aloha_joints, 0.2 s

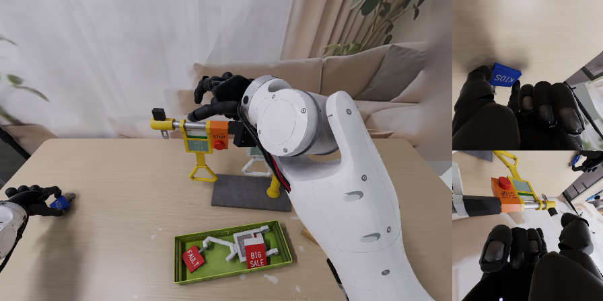R joints -61 -85 67 -106 -57 21 47, 534 51 361, 8 86 -50, -100 9 0, 44, tips -23 -122 204, -1 -180 209, -4 -123 119, -5 -129 104, 21 -117 96. L joints 72 -38 -54 -53 42 6 3, 503 557 11, 24 -26 -94, 81 59 5, 53, tips -31 124 206, -7 185 200, -4 127 108, 4 136 94, 15 128 80. Camera 162 -9 622, 70 1 -72, 0 -100 -1
[1.251, -0.655, -0.934, -0.931, 0.726, 0.104, 0.048, 0.56, -0.031, 0.124, 0.206, -0.007, 0.185, 0.200, -0.004, 0.127, 0.108, 0.004, 0.136, 0.094, 0.015, 0.128, 0.080, -1.062, -1.478, 1.167, -1.856, -0.986, 0.359, 0.818, 0.50, -0.023, -0.122, 0.204, -0.001, -0.180, 0.209, -0.004, -0.123, 0.119, -0.005, -0.129, 0.104, 0.021, -0.117, 0.096]

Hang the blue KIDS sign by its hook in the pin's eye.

[1.250, -0.655, -0.934, -0.930, 0.725, 0.099, 0.049, 0.09, -0.031, 0.124, 0.206, -0.007, 0.185, 0.200, -0.004, 0.127, 0.108, 0.004, 0.136, 0.094, 0.015, 0.128, 0.080, -1.062, -1.478, 1.167, -1.856, -0.986, 0.359, 0.818, 0.53, -0.022, -0.122, 0.204, -0.001, -0.179, 0.209, -0.004, -0.123, 0.119, -0.005, -0.129, 0.104, 0.021, -0.117, 0.096]
